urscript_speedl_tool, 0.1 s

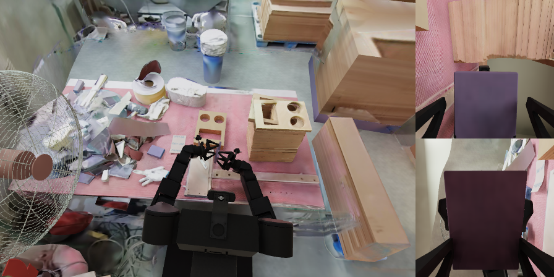R 91 1132 657, -91 -17 38, -17 98 4, 71. L 75 1127 699, 97 15 20, 16 -99 -2, 98. Camera 1282, 2 82 57, 100 -3 0

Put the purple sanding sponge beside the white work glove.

speedl(in_tool([0.000, 0.000, 0.000, 0.00, 0.00, 0.00]), a=5) # right
rq_move(99) # right
speedl(in_tool([0.002, -0.002, 0.028, 0.00, 0.00, 0.00]), a=5) # left
rq_move(0) # left
